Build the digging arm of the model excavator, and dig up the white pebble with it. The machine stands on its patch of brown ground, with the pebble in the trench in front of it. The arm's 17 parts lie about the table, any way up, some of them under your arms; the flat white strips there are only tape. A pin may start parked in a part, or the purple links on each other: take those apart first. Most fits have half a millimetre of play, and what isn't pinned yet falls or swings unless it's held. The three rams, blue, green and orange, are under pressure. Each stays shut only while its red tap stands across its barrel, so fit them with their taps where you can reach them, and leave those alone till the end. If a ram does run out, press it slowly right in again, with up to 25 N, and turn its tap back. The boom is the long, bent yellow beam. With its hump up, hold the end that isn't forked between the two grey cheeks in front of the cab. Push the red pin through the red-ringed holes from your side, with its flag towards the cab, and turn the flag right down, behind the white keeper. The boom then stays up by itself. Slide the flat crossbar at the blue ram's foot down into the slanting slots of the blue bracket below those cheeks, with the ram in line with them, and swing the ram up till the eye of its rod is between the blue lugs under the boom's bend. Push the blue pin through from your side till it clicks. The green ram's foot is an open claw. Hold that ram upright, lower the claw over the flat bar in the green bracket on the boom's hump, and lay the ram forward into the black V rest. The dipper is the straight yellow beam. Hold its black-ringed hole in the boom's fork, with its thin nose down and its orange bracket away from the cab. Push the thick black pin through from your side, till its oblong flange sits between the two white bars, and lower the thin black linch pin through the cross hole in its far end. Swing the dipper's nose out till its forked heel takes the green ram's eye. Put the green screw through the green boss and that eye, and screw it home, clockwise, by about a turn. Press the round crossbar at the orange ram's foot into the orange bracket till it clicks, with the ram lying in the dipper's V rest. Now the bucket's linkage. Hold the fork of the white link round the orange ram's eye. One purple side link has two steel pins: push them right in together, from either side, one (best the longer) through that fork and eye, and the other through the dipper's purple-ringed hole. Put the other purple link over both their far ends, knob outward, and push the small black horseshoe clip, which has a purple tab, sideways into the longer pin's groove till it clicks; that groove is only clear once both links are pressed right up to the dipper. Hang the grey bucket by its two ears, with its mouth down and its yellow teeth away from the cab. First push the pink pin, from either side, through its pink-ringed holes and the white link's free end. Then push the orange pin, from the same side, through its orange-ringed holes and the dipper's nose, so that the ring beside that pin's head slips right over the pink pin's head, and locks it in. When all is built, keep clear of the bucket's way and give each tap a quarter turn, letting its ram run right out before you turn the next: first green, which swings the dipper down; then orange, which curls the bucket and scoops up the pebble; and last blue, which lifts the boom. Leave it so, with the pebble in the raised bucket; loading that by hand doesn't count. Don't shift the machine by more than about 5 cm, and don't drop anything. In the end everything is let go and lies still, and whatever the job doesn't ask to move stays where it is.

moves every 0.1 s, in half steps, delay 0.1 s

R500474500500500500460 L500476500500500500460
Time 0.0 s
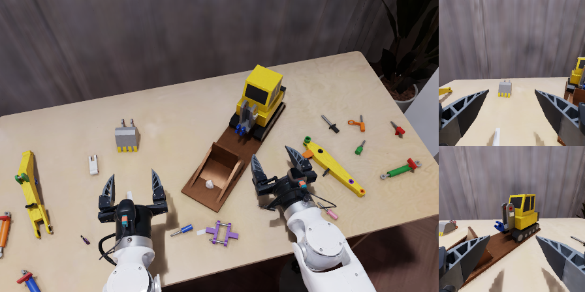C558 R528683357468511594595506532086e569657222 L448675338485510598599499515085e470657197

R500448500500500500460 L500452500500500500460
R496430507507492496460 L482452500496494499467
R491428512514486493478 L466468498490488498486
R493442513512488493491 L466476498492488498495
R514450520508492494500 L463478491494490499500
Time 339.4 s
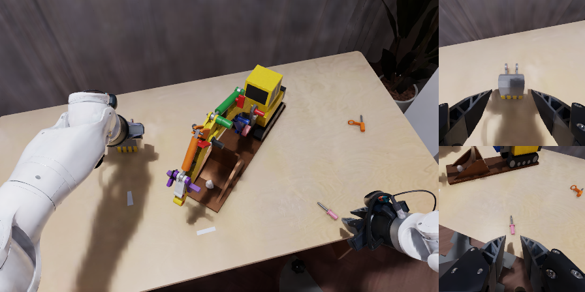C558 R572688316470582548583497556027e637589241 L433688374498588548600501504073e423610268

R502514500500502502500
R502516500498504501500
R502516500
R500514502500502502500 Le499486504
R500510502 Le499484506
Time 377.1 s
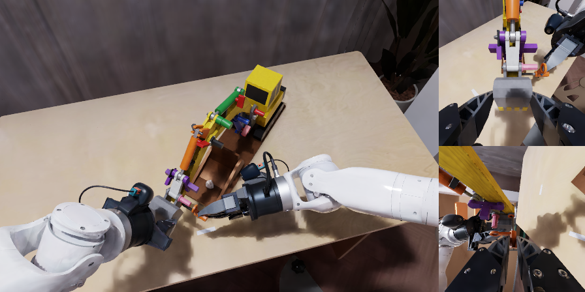C558 R486670309403514480512598513012e608619289 L468667310533581549584499445056e399574230

R492496506
R492496506
R492494506
R492494508 L503500497
R492494508 L503500497
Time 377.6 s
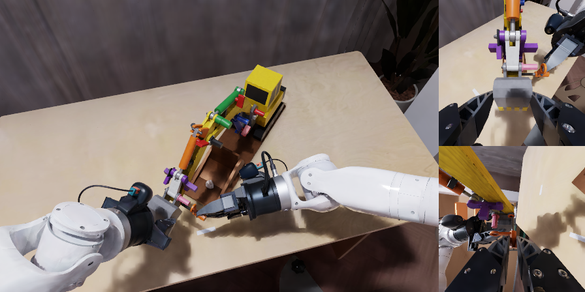C558 R486670310403514480512599512012e607620289 L467667310532581549584500446056e399574230

R492494508 L505500495
R492494508 L505500495
R491494510 L505500495
R491494512 L505500495
R500500500500500500490 L500500500500500500490
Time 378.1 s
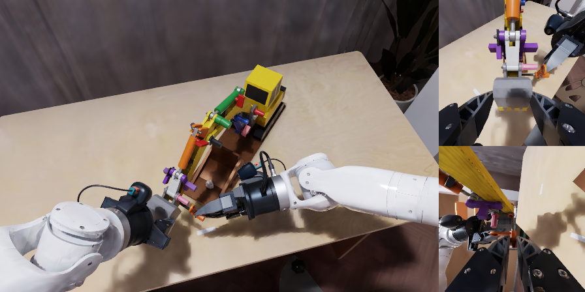C558 R485670309403514479512599512012e607620290 L467667311532581550584500446056e399574230

R500500500
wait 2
R503496503500498502490 L500500498
R510494502 L500498498498504500490
R510492502500496502490
R507492504
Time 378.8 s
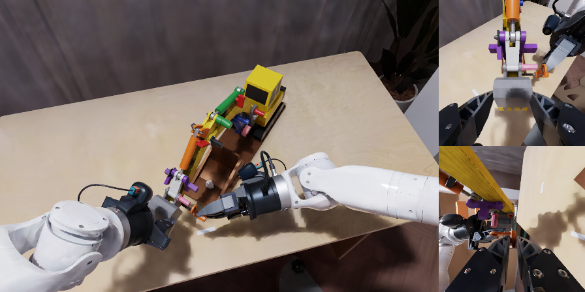C558 R487670309404513477511599511012e607620290 L468667310534581548583499444056e399574229

R501496506 L493500503
R497498505 L493500503
R495498505 L495500503
R495498505 L496502501
R495498505
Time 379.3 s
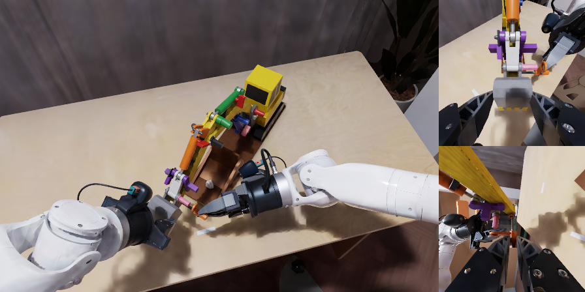C558 R486669310404513476511599512012e606620290 L467667310533581548583499444056e399574229

R494498507
R494496507
R494496507
R492496506
R492496506
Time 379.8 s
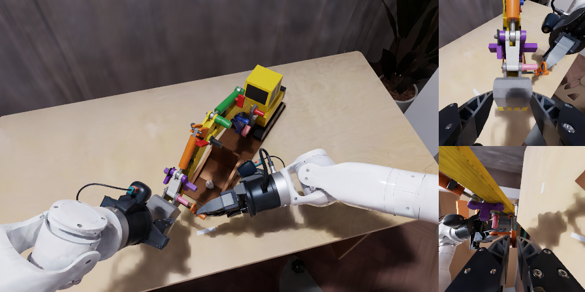C558 R486670310404513476511599511012e605620291 L467667310533581549583500444056e399574229

R492496508
R492494508
R491494510
R491494510 L504500499
R489494512 L504500499
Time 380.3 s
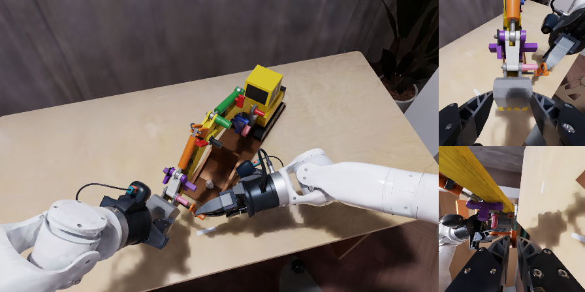C558 R485670310404513475511599511012e605620291 L466667311533581549583500445056e399574229

R500500500500500500490 L500500500
R500500500
hold
R497498503
R497498503
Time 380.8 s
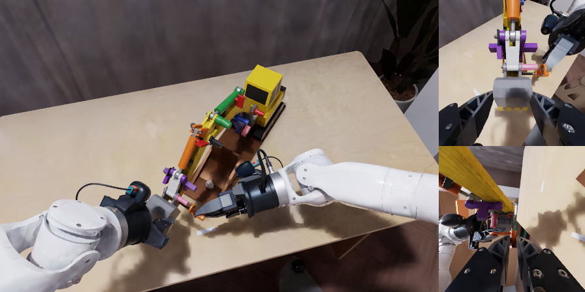C558 R485670310404514475511599511011e605620291 L467667311533581548583499444056e399574229

R502496500500498502490 L500500500502500500490
R509494498499498504490 L502500500
R507494497499498504490
R506498499500498502490
R502500500
R495500503
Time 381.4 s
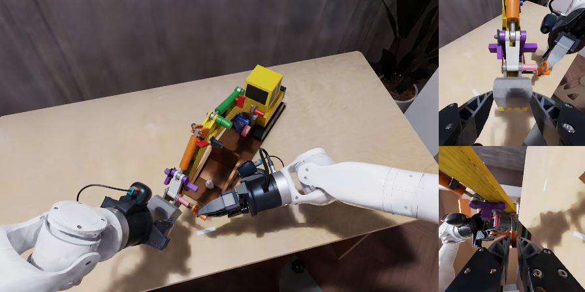C558 R486669309404511473509599510011e605620291 L467667310533581549583499444056e399574229

R493500503
R495498503
R495498503
R495498503
R495498503
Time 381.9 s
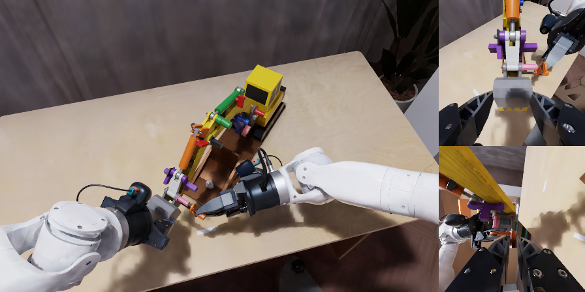C558 R485669310404511473509599510011e604621291 L467667310533581549583500444056e399574229

R495498505
R495498505
R497498505
R497498505
R495498505
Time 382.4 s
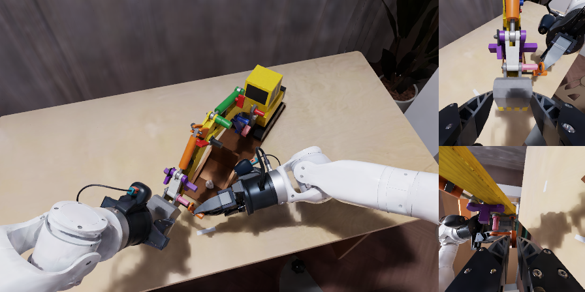C558 R484669310404511473509599510011e603621292 L467667310533581549583500444056e399574229

R495498505
R495498505
R494498507
R492498506
R492498506
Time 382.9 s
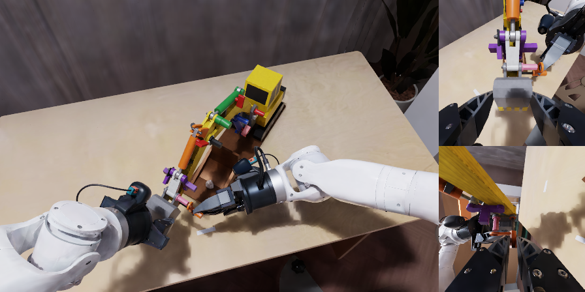C558 R484669311404511473509599510011e602621292 L467667311533581549583500444056e399574229

R494500507
R494500507
R495500505
R494500507
R492500506
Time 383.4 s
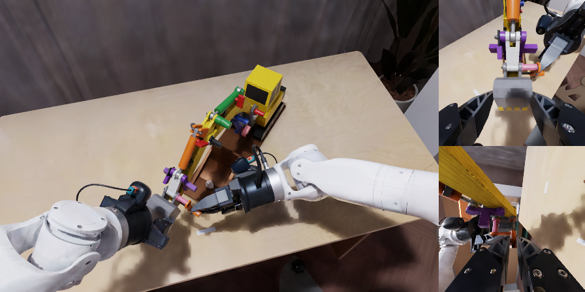C558 R483669311404511473509599510011e601621293 L467667311533581549583500444056e399574229

R490498508
R489498510
R489496512
R487496513
R487494513
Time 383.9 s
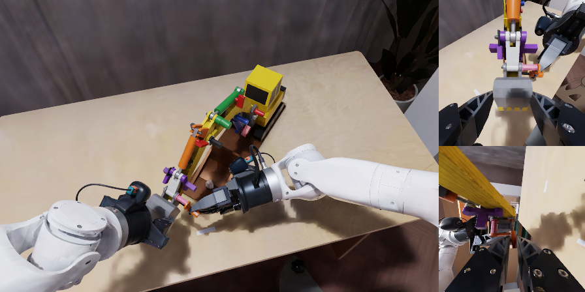C558 R482670311405512472509599509012e600622293 L466667311533581549583500445056e399574229

R500500500500500500490 L500500500
R500500500
hold
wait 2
R499498504497494497490 L500500500500500502490
R501496506493488494490 L500500498501500504490
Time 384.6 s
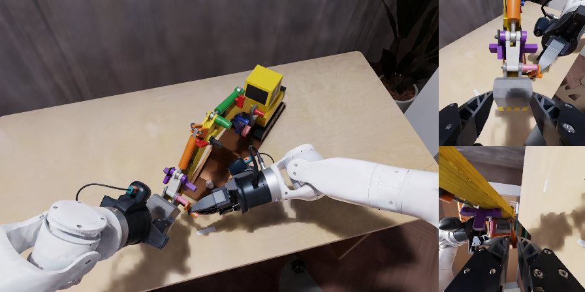C558 R482670311405512471510599509012e600622294 L467667311533581549583500444056e399574229

R498494508495488495490
R498494510497490497490
R493496511
R491496512e486486515
R489496512e488482516
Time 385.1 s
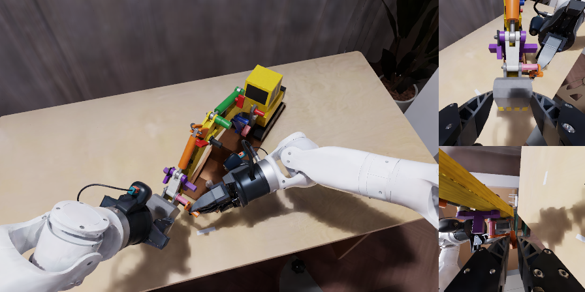C558 R482670311409514461513599505012e595621297 L467667311532581550583502445056e399574230

R489496514
R488494516
R488492516
R500500500500500500490 L500500500
hold
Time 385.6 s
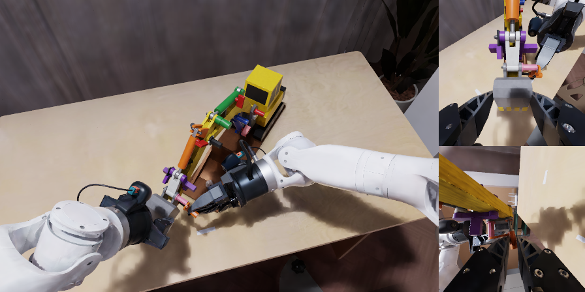C558 R482671311409514460513599505013e594619299 L466667311531581550583502445056e399574230

hold
R497500503
R497500503
R504496501499496496490
R508494500496492489490 L500500498
R506496501498494491490
R504496501497494495490
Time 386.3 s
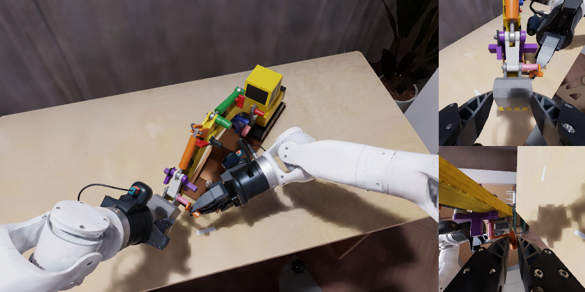C558 R483670311411517457517598503013e593617300 L467667311532581549583501444056e399574230

R506496499496494493490e487472520
R501498502e487468520
R497500503
R495500505
R495500505
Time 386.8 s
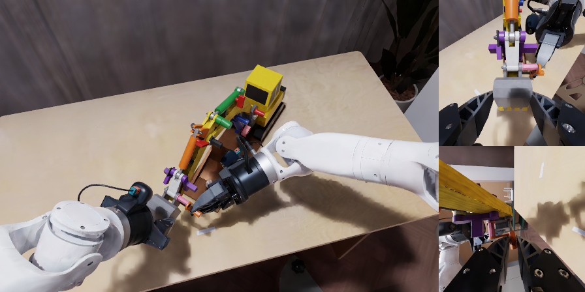C558 R483670311413520454521598502013e591613302 L467667311532581549583502444056e399574230

R495500505
R495500505e487480513
R494500507e484476515
R494500507
R490500508
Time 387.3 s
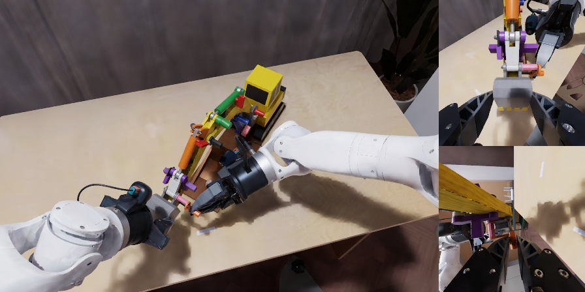C558 R483670311414519453521598501013e589611304 L467667311531581550583502444056e399574229

R489498510
R487498511
R486496515e481484512
R486496515e478480513
R488494518
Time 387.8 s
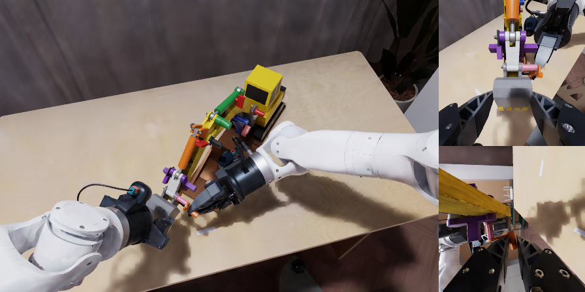C558 R482671311414520452522598501013e587610305 L466667311531581550583502445056e399574229

R500500500500500500490 L500500500
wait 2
R497500503
R497500503
R497498503499502498490
R499496506497504497490 L500500498
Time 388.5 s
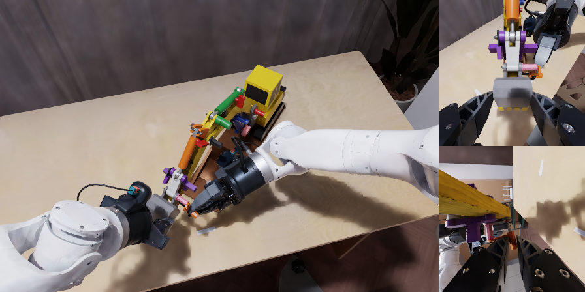C558 R482671311415520452523597500013e586608306 L466667311532581549583502444056e399574229

R501496506497506497490
R500494508497506497490
R500494510497506497490e494476509
R499494512497506497490e491474510
R499496514
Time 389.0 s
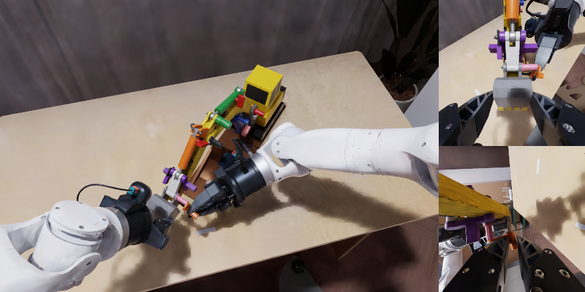C558 R482670310414520453526597494014e586606307 L466667311532581549583501444056e399574229

R494496517
R492496519
R489496520
R489496520e482486508
R500500500500500500490 L500500500
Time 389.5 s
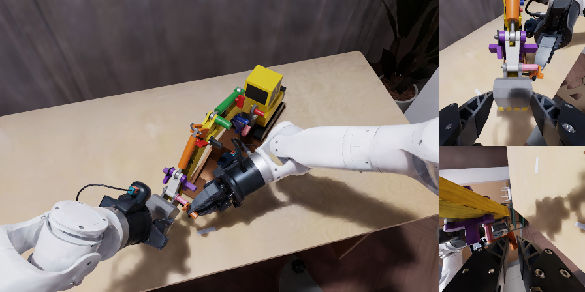C558 R481670310414521453527596494014e585605307 L466667311531581550583502444056e399574229

R500500500500500500490
hold
R497498503
R497498503
R499498506498498500490 L502500500
R501496506496494499490
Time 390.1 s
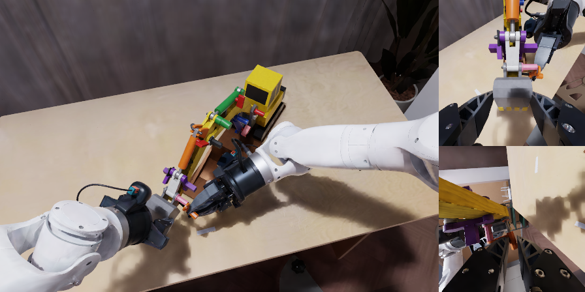C558 R481670310415521452527596493014e583603308 L466667311532581549583501444056e399574229

R500496508497492497490
R500496510497494497490
R500498510496494499490e467488509
R499496512498494500490e463484510
R497498512
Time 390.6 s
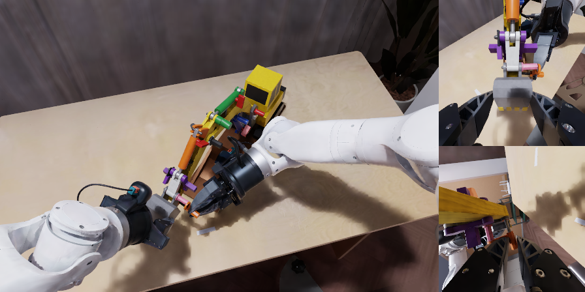C558 R482670311420520444530595491014e577603310 L466667311532581549583502444056e399574229

R493498513
R491498512
R489496514e476486507
R500500500500500500490 L500500500
R500500500500500500490
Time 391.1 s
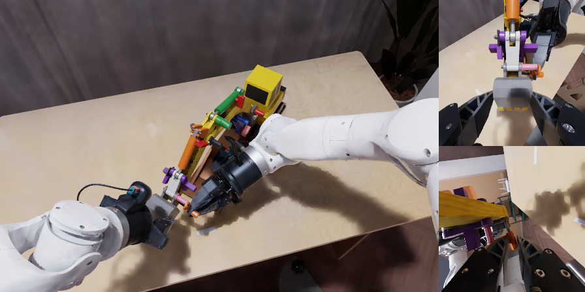C558 R482670311420520443531595491014e573601310 L466667311531581549583502444056e399574230

hold
R497498503
R497498503
R497498503
R501498502500506498490
R508498502503512497490 L502500500
R510496500503510497490
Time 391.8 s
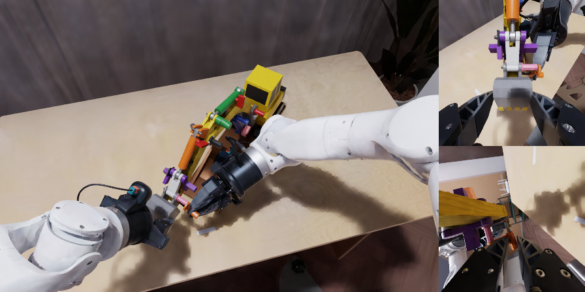C558 R482670310419521445531594490014e574599311 L467667311532581549583502444056e399574230

R510496502501508496490
R505500505e493478504
R501502506e481484504
R498504508
R498502508
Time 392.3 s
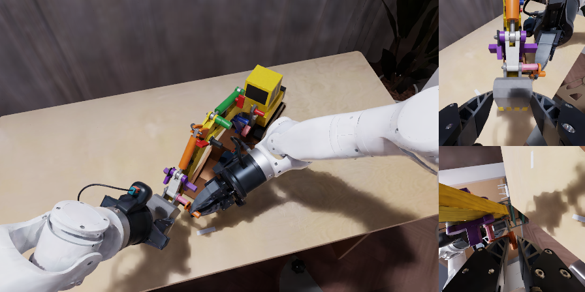C558 R483669310417522449532594489014e575595311 L467667311532581549583502444056e399574230

R498502508
R496502509
R496502509e481490504
R493500511e477488503
R493502511
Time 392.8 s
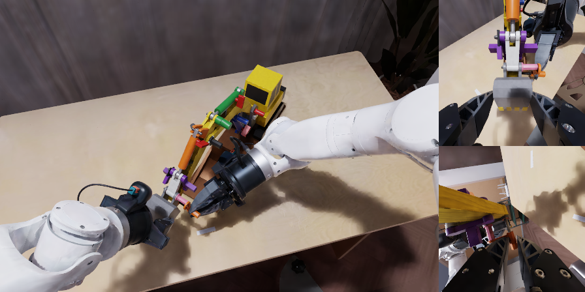C558 R482670310417522448533594488014e573594311 L466667311531581549583502444056e399574230

R493500513
R500500500500500500490 L500500500
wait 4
R500500502505498505490
R500500502510496511490
R499500504509496514490
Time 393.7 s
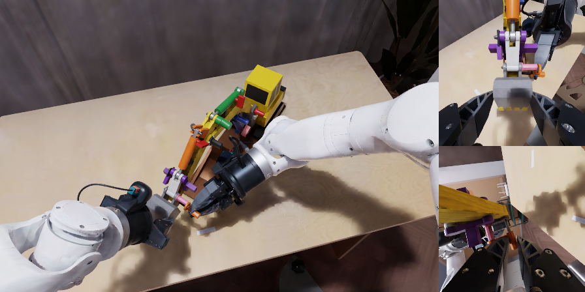C558 R483670310418522447531595491014e571594312 L467667311532581549583501444056e399574230

R499498504509496514490
R501500502509496512490
R501498502509496514490e487506501
R501500502509496514490e485508501
R501504502509496512490
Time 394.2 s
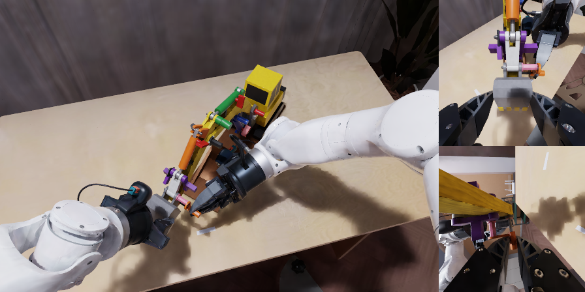C558 R483670311418516445519598501012e570597311 L467667311532581549583501444056e399574230

R500502502507496512490
R500500500509496512490
R500498500509496512490
R500498500509494514490
R500498502504496509490e505520495
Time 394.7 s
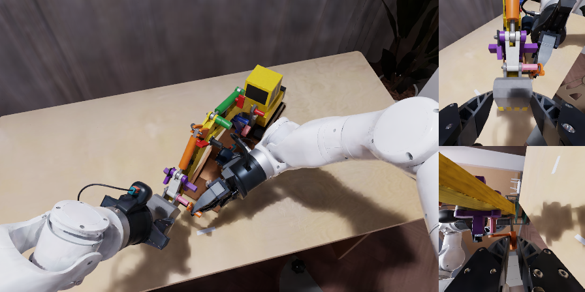C558 R484670311419512443507599510012e569601311 L467667311532581549583501444056e399574230

R498498501e511512496
R496496501
R498496501
R498496501
R498496501
R498498501
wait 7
R498496501496502499490
R498496501491502496490
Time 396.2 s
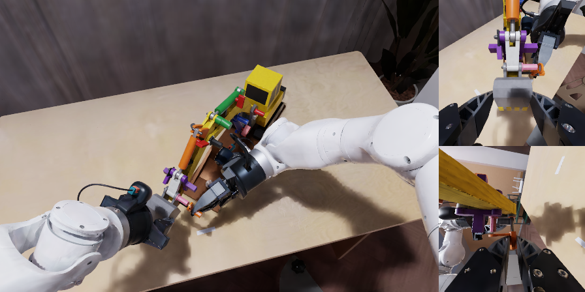C558 R484670311419510442505599510012e570603310 L467667311532581549583502444056e399574230

R498496501489502495490
R498496501491502496490
R500498502494502499490e509508498
Re509508498
hold
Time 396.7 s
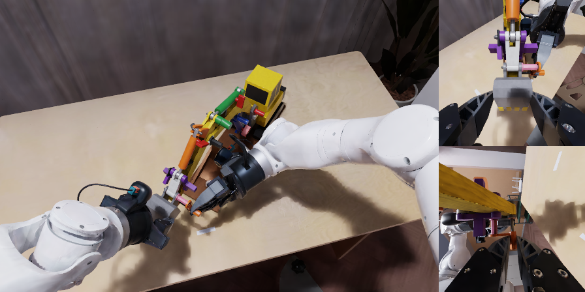C558 R483669311419508442508600503012e570604310 L467667311532581549583502444056e399574230

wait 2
R500500502
R498500501
R497500503
R495500503
R495500503
R495500503
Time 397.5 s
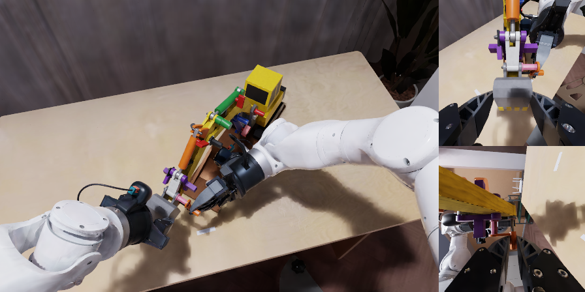C558 R483669311419508443508600503012e570605310 L467667311532581549583502444056e399574230

R495500503
R495500503
R495500505
R495500505
R495500505e503510497
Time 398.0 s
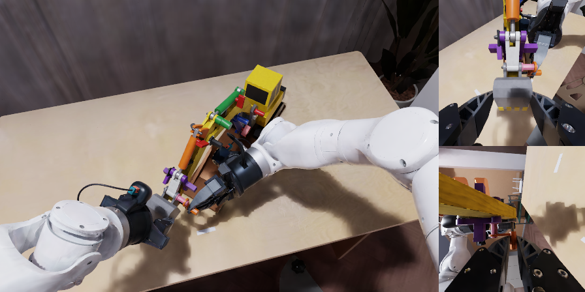C558 R481669312418508443508600503012e569605310 L467667311532581549583502444056e399574230

R495500505e503510497
R493500504
R493500504
R495500505
R495500505
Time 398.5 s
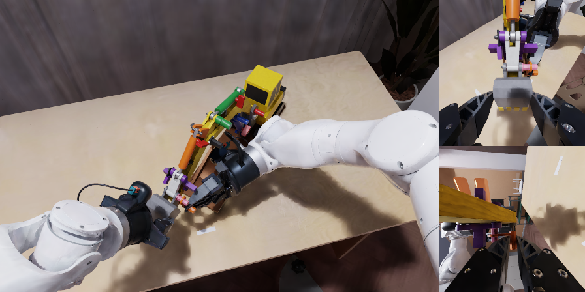C558 R480669313418508443508600503012e568607310 L467667311532581549583502444056e399574230

R493502504
R493502504
R495500505
R495500503
R497500503
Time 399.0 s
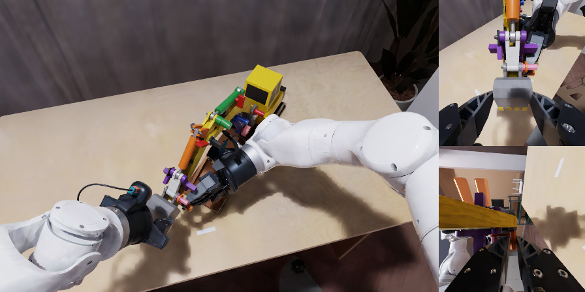C558 R478669314418508443508600503012e567608309 L467667311532581549583502444056e399574230

R497500503
R497500503
R497502503
hold
hold
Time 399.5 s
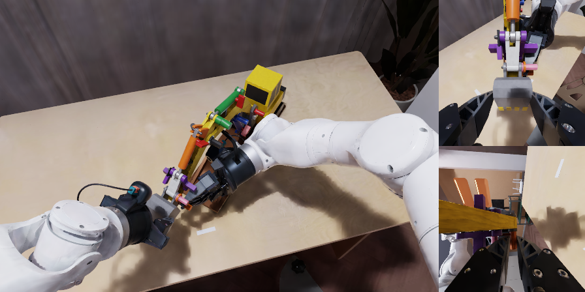C558 R478669314419508443508600502012e566608309 L466667311532581549583502444056e399574230

R500500500
hold
hold
hold
hold
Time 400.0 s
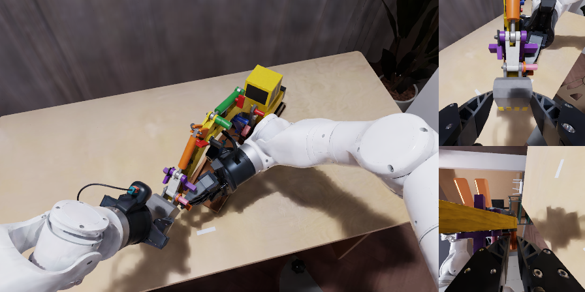C558 R478669314418508443508600503012e566608309 L466667311532581549583502444056e399574230

R500500500500500500514 L500500500500500500514
R500500500500500500514 L500500500500500500514
R500500500500500500510 L502500500500500500511
L504498501
L504496501
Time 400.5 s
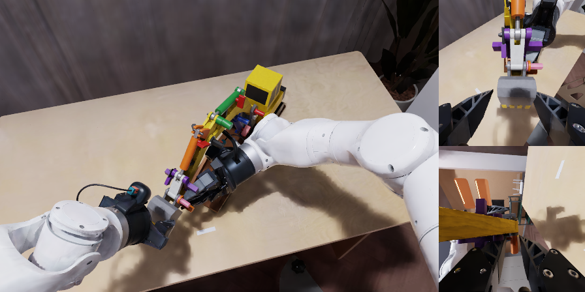C558 R478669315418508443507600503024e566608309 L466668311531581549583502445068e399575228

L504496501
L506496501
R522500513 L496476489
R541498528 L489456479
R546518521508498494500 L486438490504496499500
R543536502517494490500 L485428505506490499500
R528526496512494493500 L494448507507494497500
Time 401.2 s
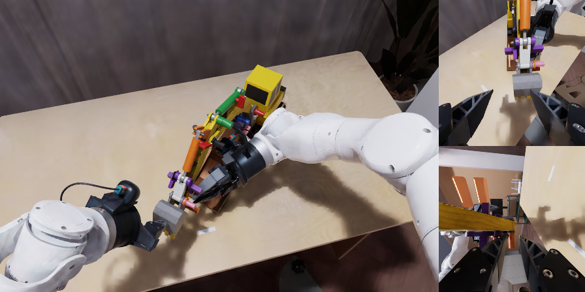C558 R485671318420512442510599507024e568608309 L461660308528582550585503447068e398577219

R524522495512494495500 L493450519509490498500e498514481
R527530492518494494500e525496500 L487442530508484500500
R531532491518494492500e529492499 L485432536512482501500
R534526496522494495500 L480436534514478503500
R542532498526492494500 L476438531514476501500
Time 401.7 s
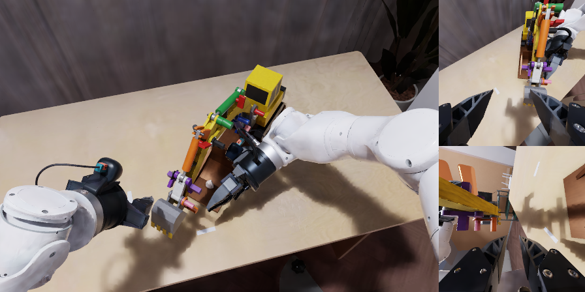C558 R493679316424526440515596523024e573605310 L456646314519578559592506462068e397579214

R535522500520496494500 L486452523512484501500
R538522505524498495500 L480456522515480499500
R549526510532496495500 L468454523517474498500
R554524517535498498500 L462460524519472498500
R549518520537500500500e565480485 L458468521521470499500
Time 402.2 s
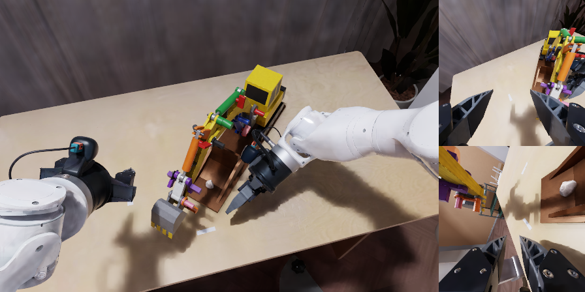C558 R504686318428545447518586549024e582599309 L447635321503570571598511485068e397579212

R546510523535502500500e569480479 L453484516519472496500e498530483
R536498529536504504500 L450498513520474494500e498536481
R531490534536506504500 L448510512520476494500
R531488534534508506500 L449520508517480496500
R529482536535510508500 L447530506514482495500
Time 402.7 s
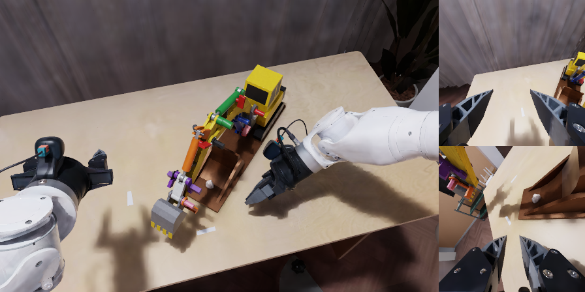C558 R515688327425559468519564574024e598593304 L432632326485555582599508512068e397585209

R528478537535512508500 L447536506512484495500
R526468539533512508500 L451540507509488496500
R523464540531514507500 L454542505509490496500
R519458541531516509500e554498455 L455544506509490496500
R519454540532516512500e552502453 L455548506507492497500
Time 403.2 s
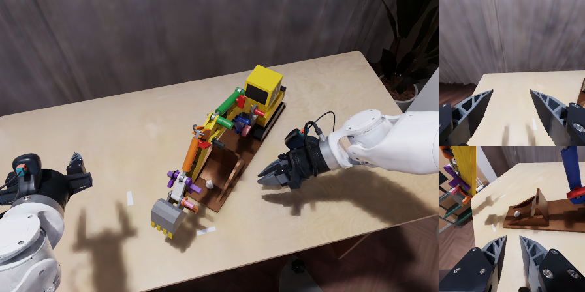C558 R522681338419559497525539589024e611588295 L418641328475546585596503526068e398589206

R516446539531518516500 L459548507504496499500
R516442537528518513500 L461548507504496499500
R513438534527518515500 L468542507504496499500
R511434533527518517500 L474538506
R506462518514512510500 L486520505
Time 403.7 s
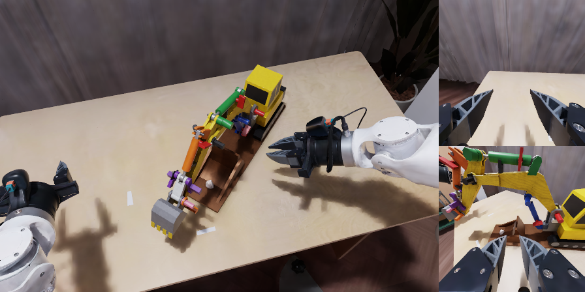C558 R526667349415545526537518591024e622588284 L407653329471543586595500532068e397587210

R502456517514512511500 L499506504
R503438523521516517500 L507496504
R503458515514512511500 L505496503
R493460511510512517500 L505496503
R488442516514516526500 L505496503
